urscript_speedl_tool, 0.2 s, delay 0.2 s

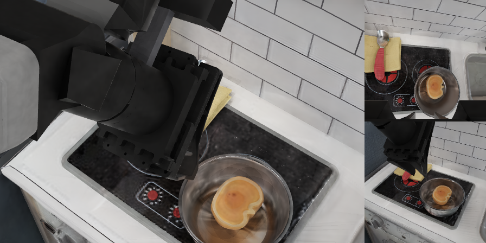R -6 475 284, 48 82 33, 78 -23 -58, 30. Camera 596, 0 82 58, 100 0 0

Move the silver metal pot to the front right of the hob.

halt
